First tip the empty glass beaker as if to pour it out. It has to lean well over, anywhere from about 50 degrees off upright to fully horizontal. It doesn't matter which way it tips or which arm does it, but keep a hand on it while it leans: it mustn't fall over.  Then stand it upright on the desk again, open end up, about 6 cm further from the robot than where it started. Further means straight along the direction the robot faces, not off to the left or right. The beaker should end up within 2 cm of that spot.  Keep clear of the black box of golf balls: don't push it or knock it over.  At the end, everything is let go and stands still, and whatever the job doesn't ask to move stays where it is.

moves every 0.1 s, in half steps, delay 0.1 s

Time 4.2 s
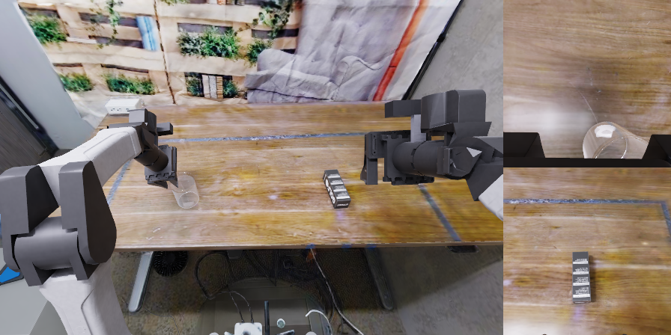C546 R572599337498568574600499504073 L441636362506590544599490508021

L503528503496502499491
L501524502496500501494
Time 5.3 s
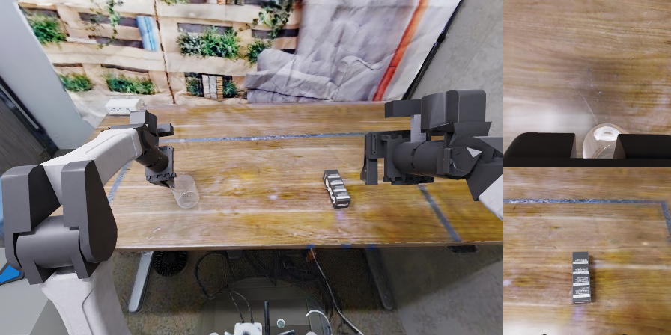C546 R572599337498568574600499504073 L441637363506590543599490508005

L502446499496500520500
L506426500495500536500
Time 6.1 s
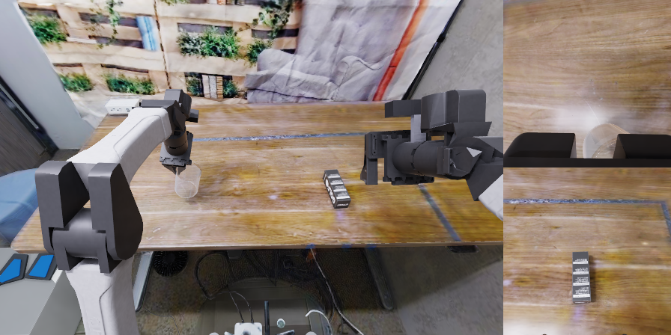C546 R572599337498568574600499504073 L447625365476588541597525504005

L488460490495494565500
L491456495499494566500
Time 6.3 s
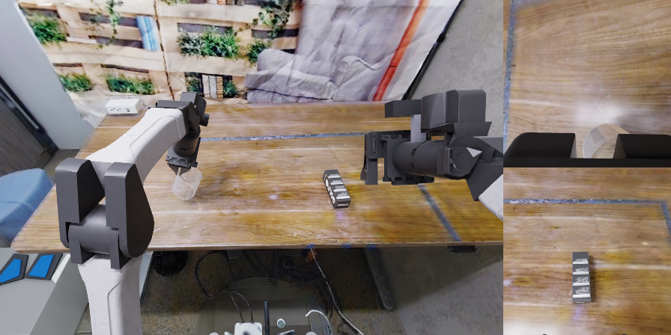C546 R572599337498568574600499504073 L447625365463585538592539503005

L492454498501496567500
L494452498501496565500
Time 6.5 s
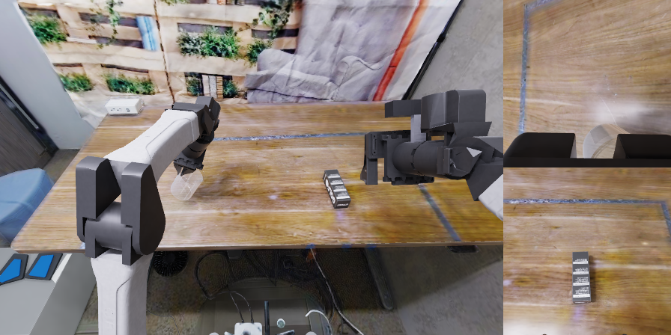C546 R572599337498568574600499504073 L449625365448577537583555501005

L494452498501496565500
L490452499504494549500
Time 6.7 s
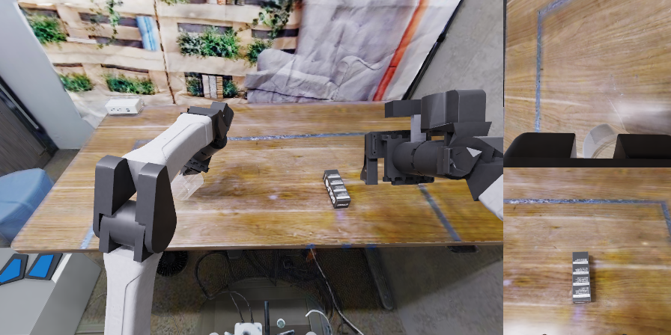C546 R572599337498568574600499504073 L449625365441572537577564499005

L490452499504496549500
L492450498505496552500
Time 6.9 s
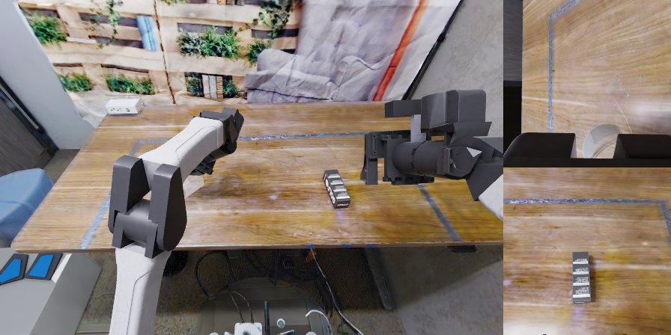C546 R572599337498568574600499504073 L450625365433565536569572499005

L494450500506496543500
L500454500504498541500
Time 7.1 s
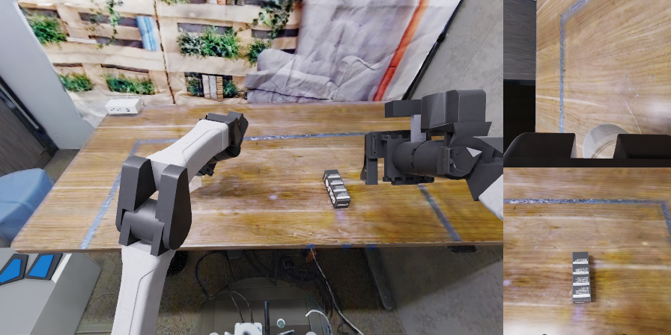C546 R572599337498568574600499504073 L450625366426557536561579499005

L501454498505498539500
L496452499505498533500
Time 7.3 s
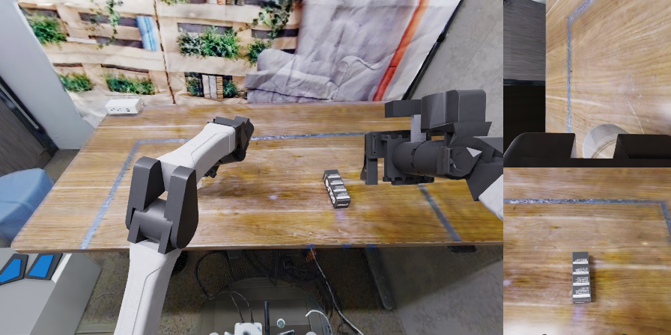C546 R572599337498568574600499504073 L450625366422552536555584498005

L496454499505498525500
L496456499505500518500
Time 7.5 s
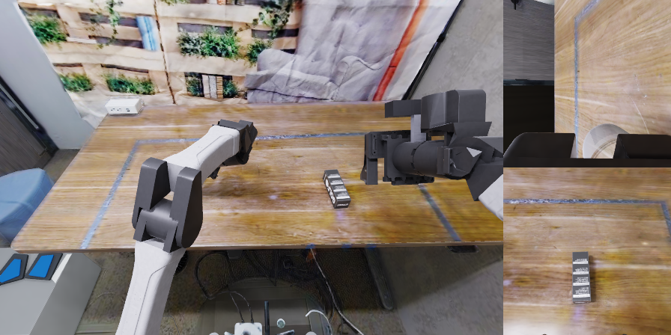C546 R572599337498568574600499504073 L450625366419547535549587498005

L496456499507500512500
L496458499507500511500
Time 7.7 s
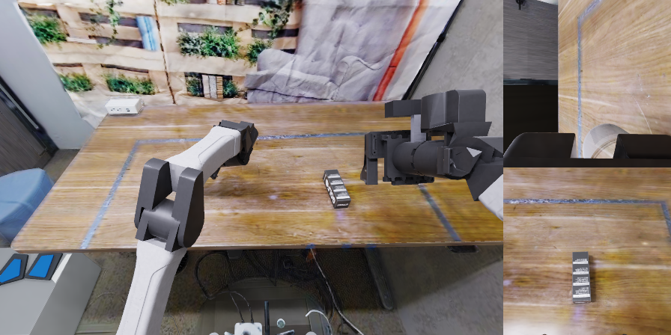C546 R572599337498568574600499504073 L450624366418545535547588499005

L499460498505500510500
L499460498506500508500
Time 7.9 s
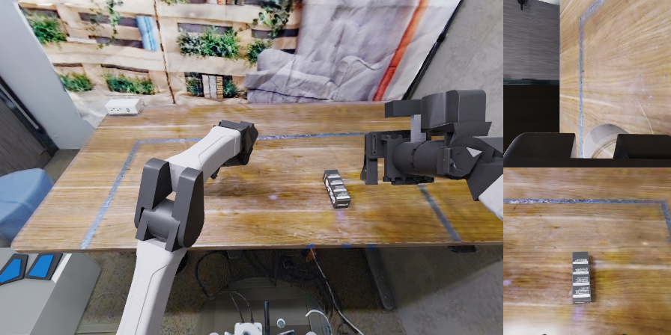C546 R572599337498568574600499504073 L450624366417544535547588499005

L501464498504500507500
L500470500505500504500
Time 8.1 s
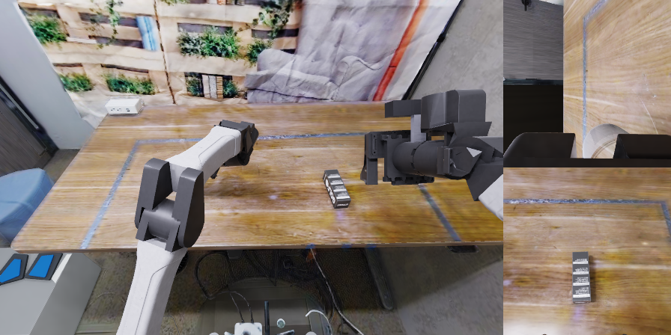C546 R572599337498568574600499504073 L450623366416542535545590499005

L500478500
L498488499
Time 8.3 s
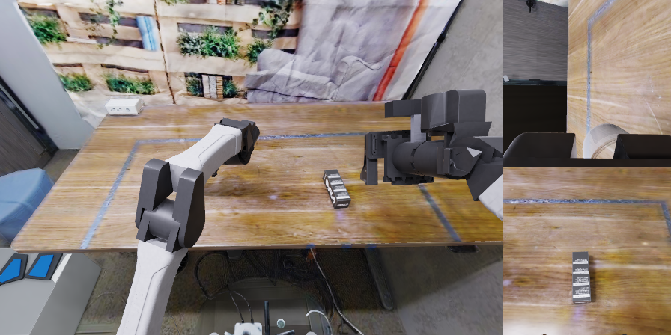C546 R572599337498568574600499504073 L450620366416540536543590500005

L498490499
L498492499
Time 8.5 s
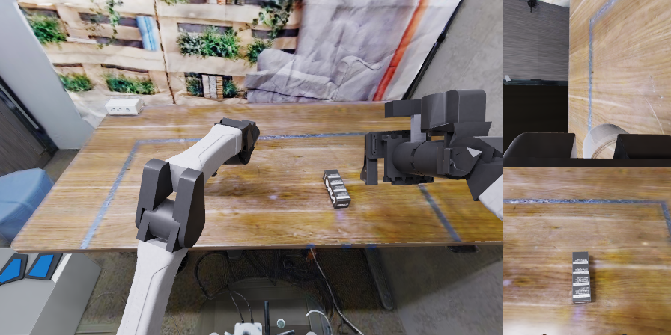C546 R572599337498568574600499504073 L450620366416540536543590500005

L500492500
L500492500
L500492500
L500492500
L500492500
L500494500
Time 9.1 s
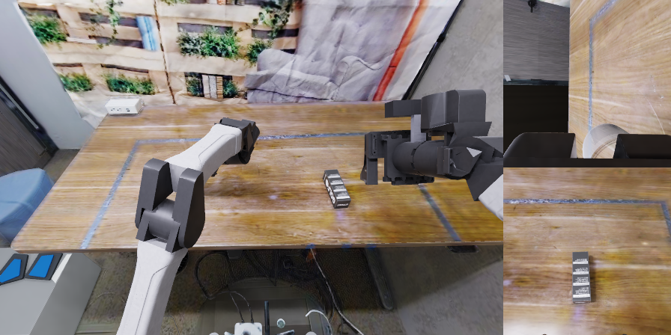C546 R572599337498568574600499504073 L450620366416540536543590500005

hold
hold
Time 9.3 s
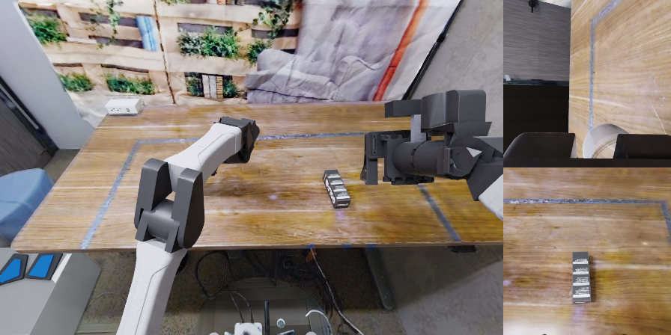C546 R572599337498568574600499504073 L450619366416540536543590501005

L500504500
L500504500
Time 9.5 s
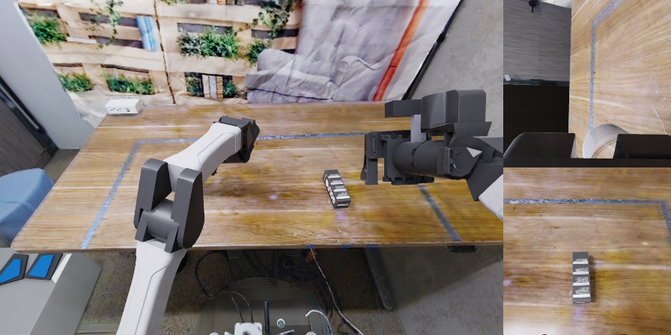C546 R572599337498568574600499504073 L450619366416540536543590501005

L500504500
L500504500
L500504500
L500504500
L496504501500502487500
L491504502501502477500
L489504503501502461500
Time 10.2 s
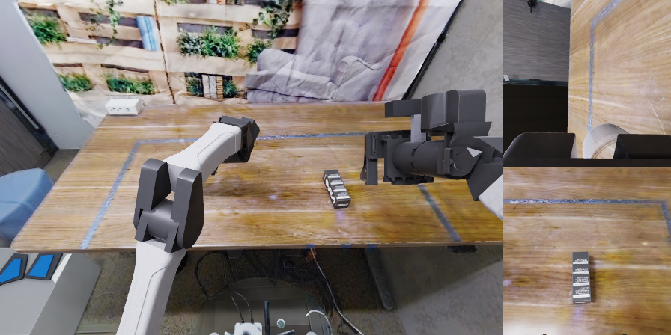C546 R572599337498568574600499504073 L450619366417542537545589501005

L484504504502502451500
L483512507502502444500
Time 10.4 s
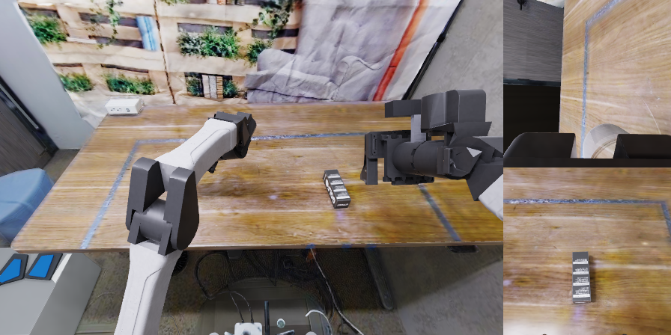C546 R572599337498568574600499504073 L449617366422551537556583504005

L487522509499504441500
L494532513499506441500
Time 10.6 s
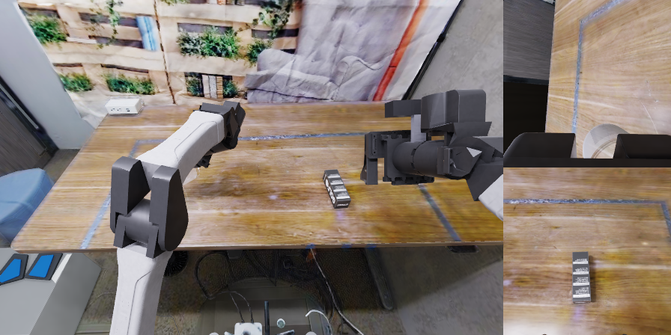C546 R572599337498568574600499504073 L447616366427558537564576506005

L500538515497508441500
L503540518497508439500
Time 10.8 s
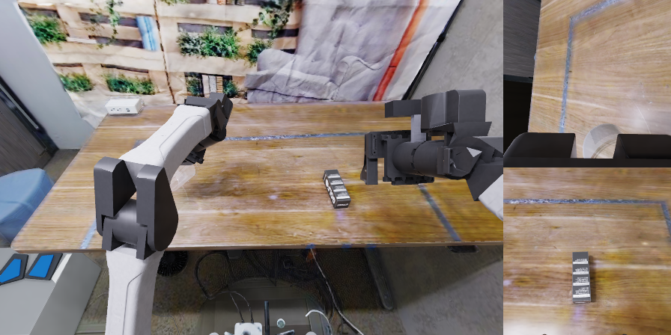C546 R572599337498568574600499504073 L445616366436567537574567508005

L506538521500510437500
L507538525502510436500
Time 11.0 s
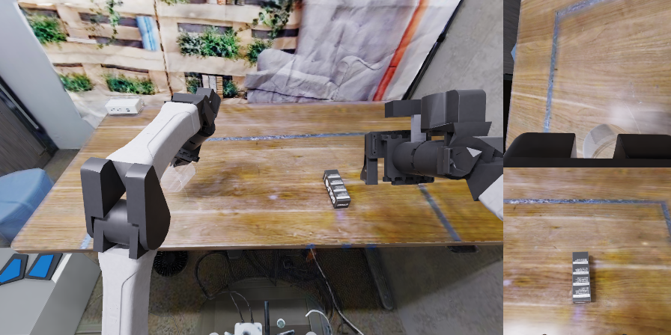C546 R572599337498568574600499504073 L443619367446576536583556508005

L509532532506510437500
L514534536508510438500
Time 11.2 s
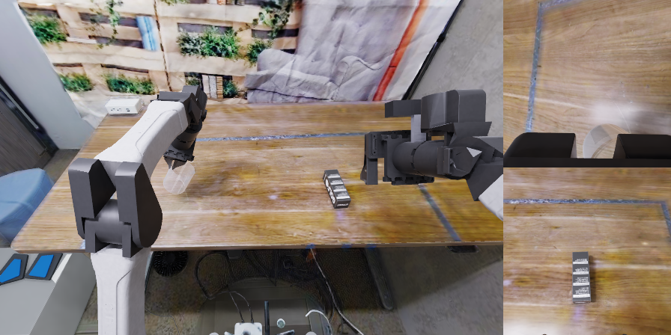C546 R572599337498568574600499504073 L442622368457583536590543508005

L518538539509510436500
L518540543511510436500
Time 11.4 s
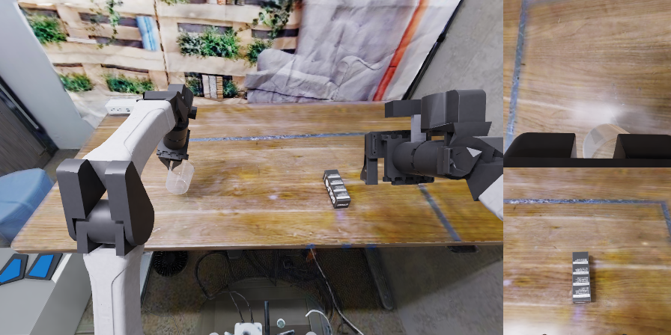C546 R572599337498568574600499504073 L441624369469588536595529509005

L520546546511508436500
L522552546510508445500
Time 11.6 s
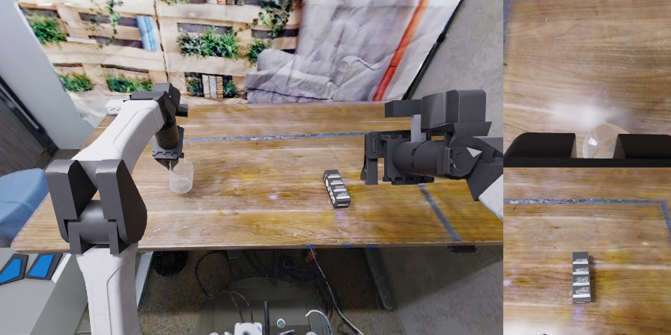C546 R572599337498568574600499504073 L440625370483591538598515510005

L524560545507508454500
L527570543503508468500
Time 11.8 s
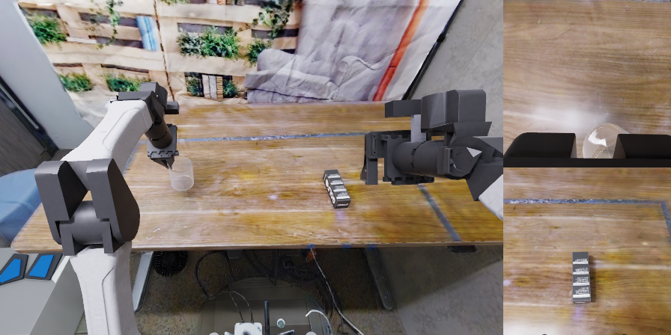C546 R572599337498568574600499504073 L439626372493591541599503510005

L526578537499508475500
L524578530497506482500
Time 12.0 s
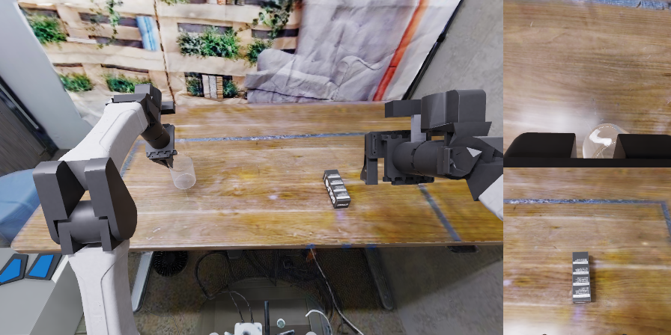C546 R572599337498568574600499504073 L440628374499590543599496509005

L517570526498504487500
L514562523500502492500
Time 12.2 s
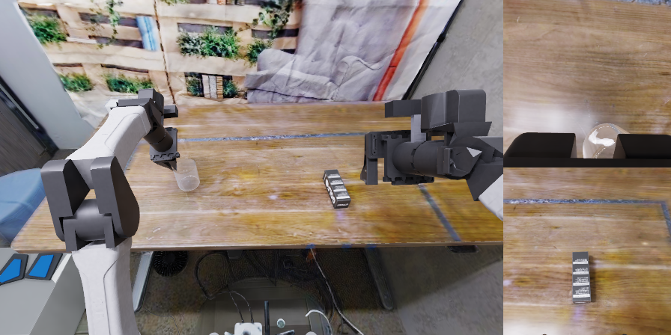C546 R572599337498568574600499504073 L441631375502591542599494508005

L511562518500502492500
L509562513498502493500
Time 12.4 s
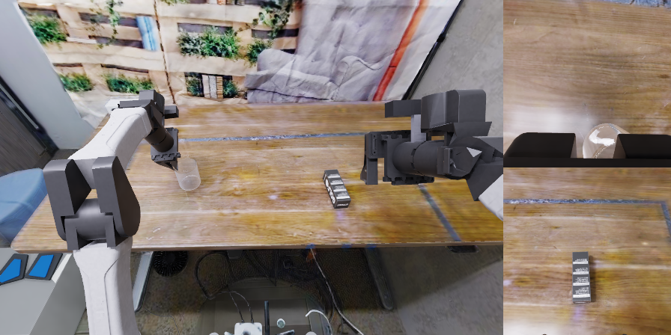C546 R572599337498568574600499504073 L441633377503590544599493508005

L508562507496502493500
L508554507495502494532
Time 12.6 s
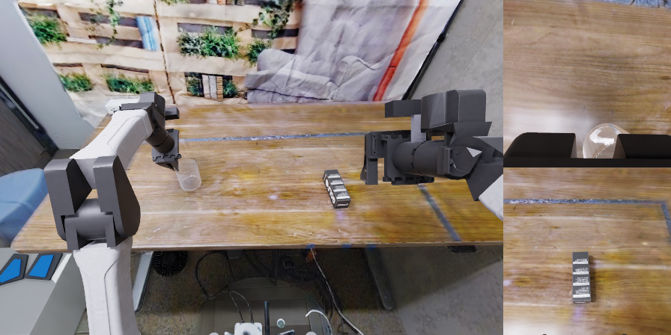C546 R572599337498568574600499504073 L442634377503590543599492508005

L508552507495502494532
L509550505493500494524
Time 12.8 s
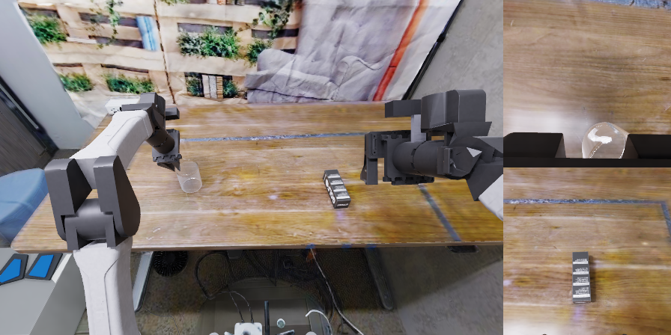C546 R572599337498568574600499504073 L442634378504590544599492508024

L508552502493500494500
L508552500493500494500
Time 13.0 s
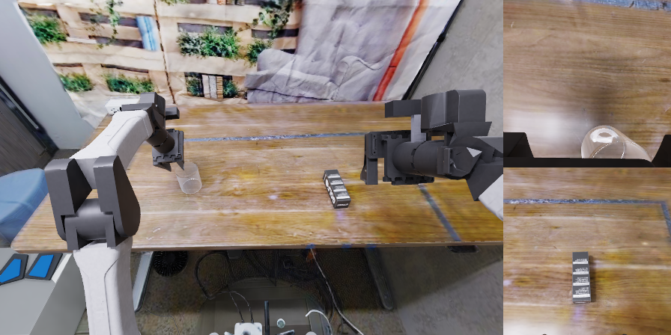C546 R572599337498568574600499504073 L442634378504589545599492508039

L506550500493502496500
L504542495493500496500
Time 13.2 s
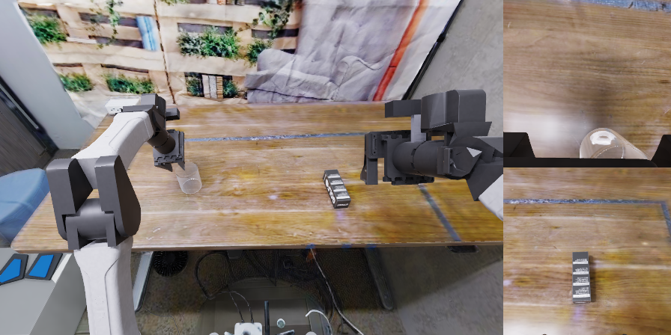C546 R572599337498568574600499504073 L442636379505589544599491508038

L503524497
L501504498
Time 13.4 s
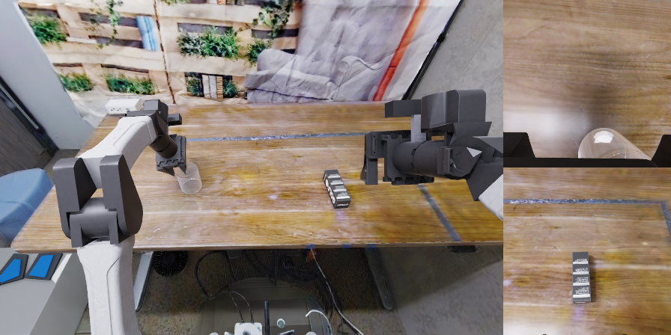C546 R572599337498568574600499504073 L443640378506591542599490508038

L499470502
L499446502
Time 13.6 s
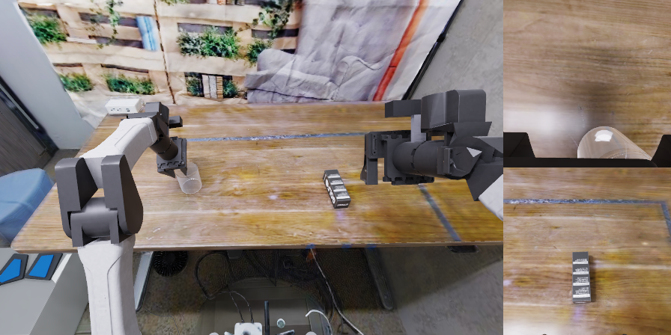C546 R572599337498568574600499504073 L443641378506591541599490508038

L500408494502500501514
L500380487502500501514
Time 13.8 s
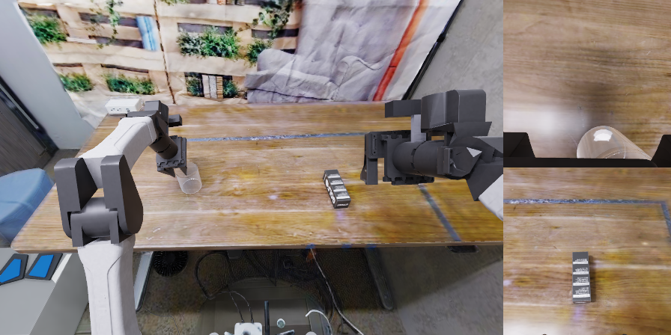C546 R572599337498568574600499504073 L443639378506591542599489508041

L501378463498500501527
L504392437494500500517
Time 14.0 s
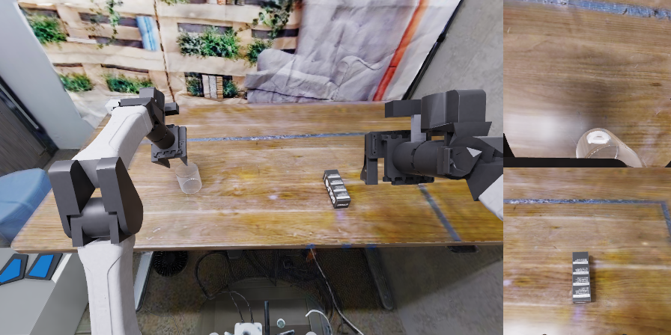C546 R572599337498568574600499504073 L443626380506588547599489507060

L505426426487500500514
L504434430489500501500
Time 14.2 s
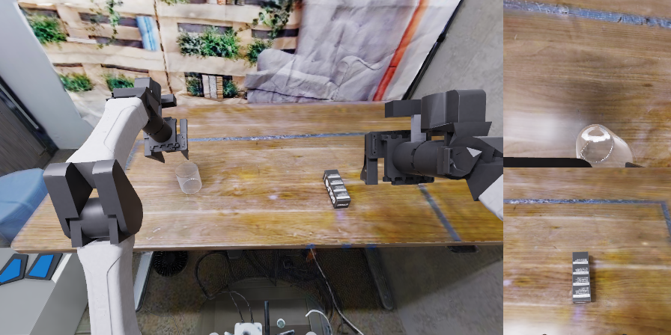C546 R572599337498568574600499504073 L443624378506589544599489507073

L502442452
L500450466
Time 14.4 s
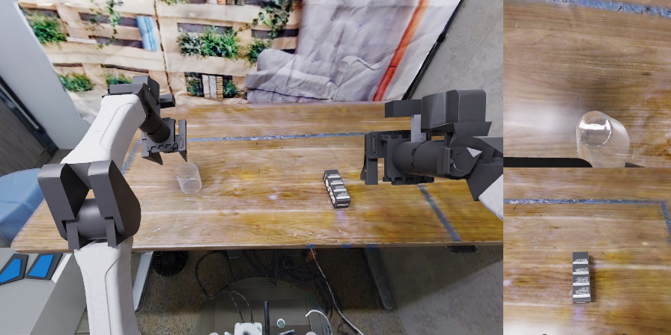C546 R572599337498568574600499504073 L443622374506591541599489508073

L499458475
L498460479
